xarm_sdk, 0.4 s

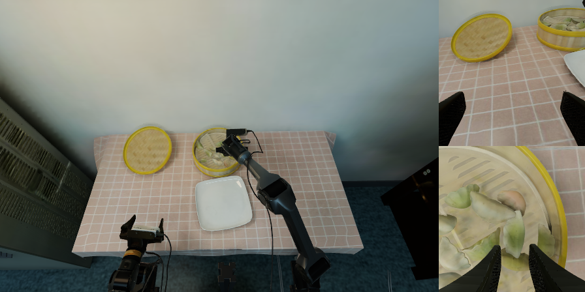R 513 -53 76, 43 -7 -90, -4 -100 6, 28. L 171 283 139, 92 -5 -38, -10 -99 -11, 99. Camera -90 0 1005, 57 1 -82, -2 -100 -2
right.set_servo_cartesian([512.6, -53.2, 76.5, 176.3, -25.3, -0.9])
right.set_gripper_position(241)
left.set_servo_cartesian([171.2, 283.3, 139.1, -164.2, -67.0, -20.3])
left.set_gripper_position(850)

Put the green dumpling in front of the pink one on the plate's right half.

right.set_servo_cartesian([521.9, -55.0, 59.1, 175.6, -25.7, -0.7])
right.set_gripper_position(248)
left.set_servo_cartesian([171.2, 283.2, 139.3, -164.2, -67.0, -20.3])
